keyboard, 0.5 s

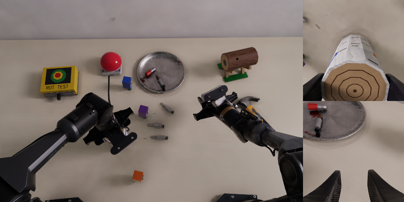R 190 786 384, -33 60 73, 88 -9 47, 31. L -125 746 241, 4 100 7, -82 8 -57, 70. Camera 876, 0 90 43, 100 0 0

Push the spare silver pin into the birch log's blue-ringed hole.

R> a24 f2 s43 i3 q13 x1 L> f4 s1 x20
